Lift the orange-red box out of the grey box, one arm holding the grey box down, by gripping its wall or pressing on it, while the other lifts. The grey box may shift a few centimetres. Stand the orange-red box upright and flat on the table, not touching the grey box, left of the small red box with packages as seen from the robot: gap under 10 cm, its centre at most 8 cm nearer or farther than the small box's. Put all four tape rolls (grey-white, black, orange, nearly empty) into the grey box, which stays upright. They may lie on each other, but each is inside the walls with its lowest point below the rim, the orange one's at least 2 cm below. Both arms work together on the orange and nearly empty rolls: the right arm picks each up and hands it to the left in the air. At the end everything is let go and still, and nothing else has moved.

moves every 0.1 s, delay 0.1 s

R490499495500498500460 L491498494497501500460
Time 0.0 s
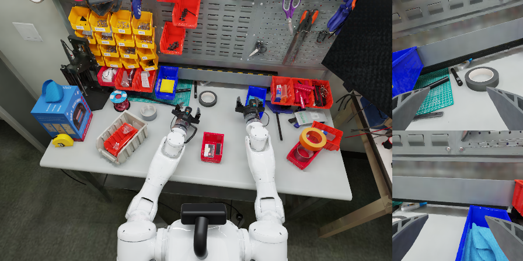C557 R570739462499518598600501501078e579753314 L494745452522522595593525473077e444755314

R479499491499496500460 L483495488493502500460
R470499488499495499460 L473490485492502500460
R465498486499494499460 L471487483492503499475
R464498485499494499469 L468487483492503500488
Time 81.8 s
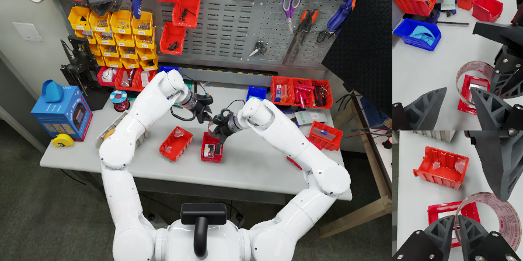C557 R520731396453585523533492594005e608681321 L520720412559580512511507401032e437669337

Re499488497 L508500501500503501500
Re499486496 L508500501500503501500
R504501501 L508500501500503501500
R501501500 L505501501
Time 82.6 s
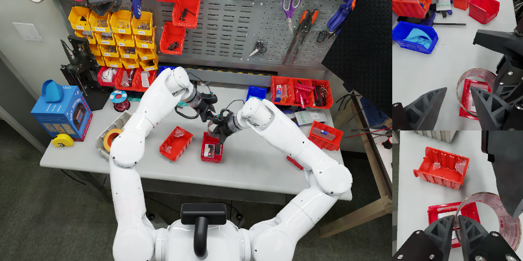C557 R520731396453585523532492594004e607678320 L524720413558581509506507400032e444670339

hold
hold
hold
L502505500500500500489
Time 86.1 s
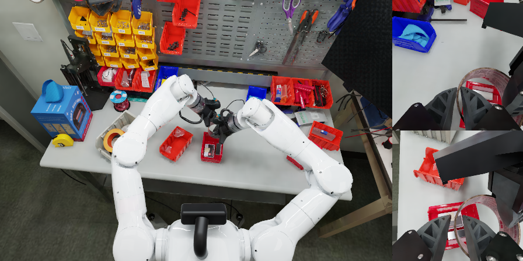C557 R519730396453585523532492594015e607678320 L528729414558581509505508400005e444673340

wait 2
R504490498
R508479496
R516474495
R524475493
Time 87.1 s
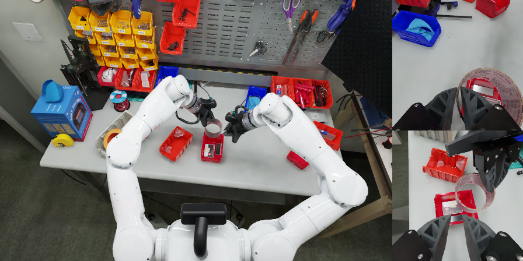C557 R533719390453585523532492594015e613673310 L522729415557581513513507401005e438673339

R526496490 L466497501499488500496
R520497493 L466497500499489500496
R514498494 L467497501499489500496
R512498495 L466497501499488500496
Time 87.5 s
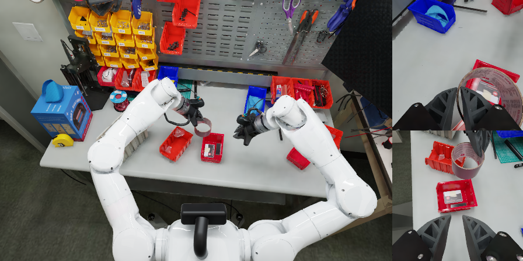C557 R543717387453585523532492594015e617674304 L508729415553582521530505405005e426671334

R511499496e502495490 L466497501499488500496
R512499496e502494490 L467497501499489499496
R513499496 L467497501499489499496
R512499496 L466497501499488500496
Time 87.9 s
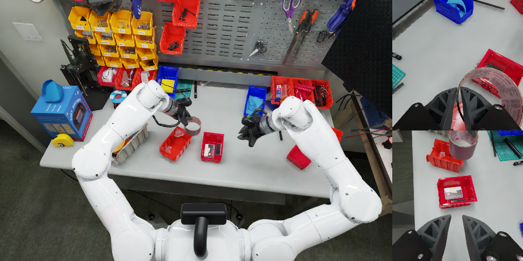C557 R547716385453585523532492594015e618673300 L493728416549582529546503411005e417672328

R512499496 L467497501499488500496
R512499496 L467497501499488500496
R507499498 L466498501499488500496e486495484
R503500500e499493496 L467497501499489500496e488492484
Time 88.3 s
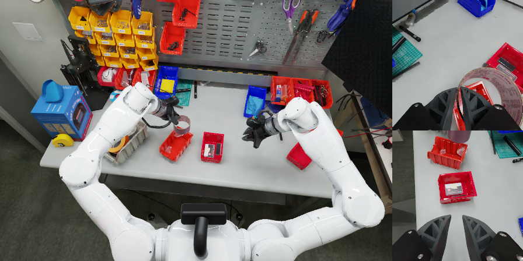C557 R551716383453585523532492594015e619674298 L479727417543583535562501421005e409673322

Re498492496 L464498502499488501496
R502501500 L464498502499488500496
L466498501499488500496
L466497501499488500496e492492486
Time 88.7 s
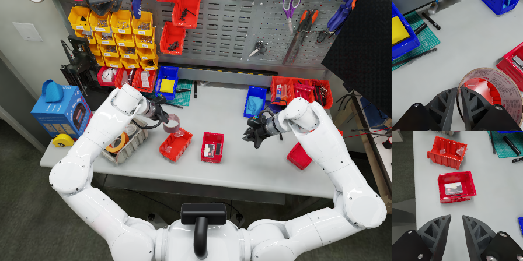C557 R552716383453585523532492594015e619673297 L465727418536584541574501433005e405671317

L466498501499488500496e495487485
L463498502499488501496
Re498492497 L464497502499488501496
Re497491497 L464497502499488500496
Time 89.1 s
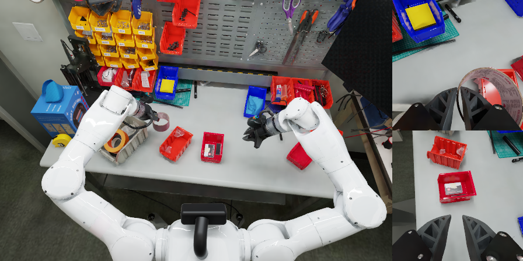C557 R552716383453585523532492594015e619672297 L451726418529585544585499447005e403668311

R502501500 L463497502499488501496
L462498502499487501496
L464498502499487501496
L464498502499488501496
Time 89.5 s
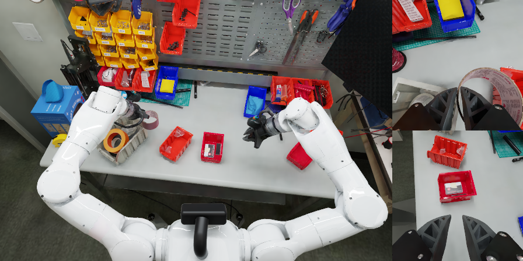C557 R552716383454585523532492594015e619671296 L437725419520586547593498463005e402664307

L464497502499488501496
Re497492498 L465497502499488501496
Re497491498 L479498501500493501496
L484499501500495500496
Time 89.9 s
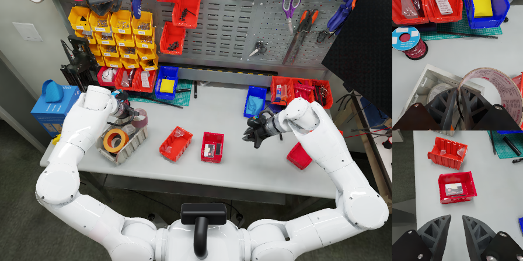C557 R552716383453585523532492594015e618669295 L424725419512587549598499479005e403660305

L483499501499494500496e507488498
L481500501499494500496e510486499
L484498501500495501496
L486499500500495501496
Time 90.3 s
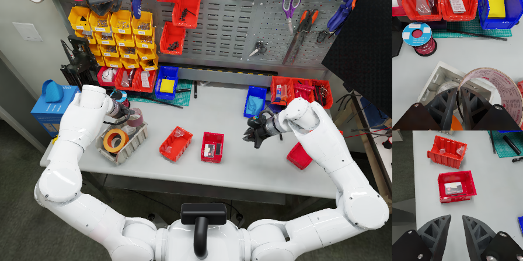C557 R552716383453585523532492594015e618669295 L417724420509587549599498486005e405657305

L488499501500496501496
L493499500e511487501
Re497493498 L494500500500498500496e514485501
Re497492498 L490499500499497501496
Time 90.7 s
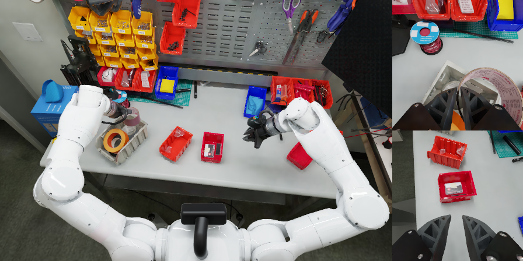C557 R552716383453585523532492594015e618668295 L414724420506587549600498490005e407655305

L490499500499497501496
L493500500500498500496
L492501500500497500496e511490502
L491500501500497500496e514487503
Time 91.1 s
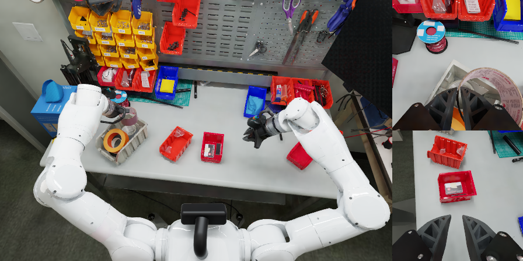C557 R552716383453585523532492594015e617667294 L411724420505587549600498494005e409653305

L492498500
L496499500
hold
hold
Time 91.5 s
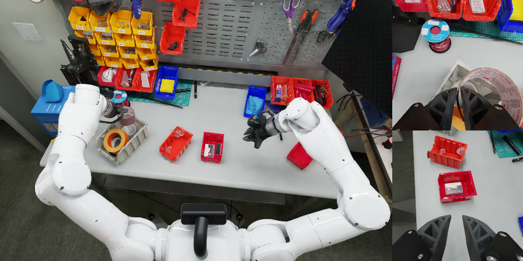C557 R552716383453585523532492594015e617667294 L409724420503587548600499496005e412650305

hold
L499501500502495497496
L498503500503490494496
L496515498502493496496
L497525498501497498496e499500499
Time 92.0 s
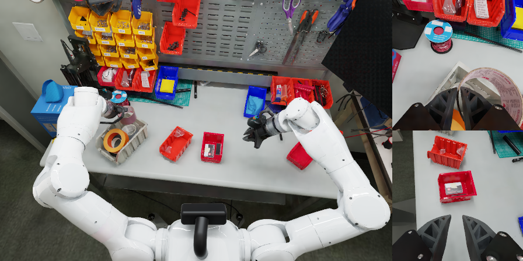C557 R552716383453585523532492594015e617667294 L408725421503586551600494504005e412650304

L499529497e501501503
L499528497
L501522498
L500518497
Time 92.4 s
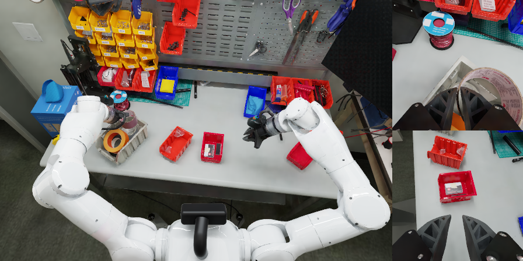C557 R552716383453585523532492594015e617667294 L408734421503585552600493506005e411651305

L500516497
L499514498
L499513499
L499513499
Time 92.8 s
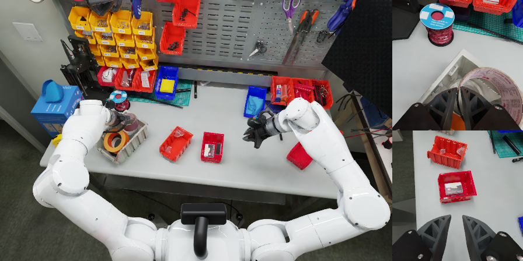C557 R552716383453585523532492594015e617667294 L408739420504585552600492506005e410652305

L499510498
L499508498
L498508499
L499509499
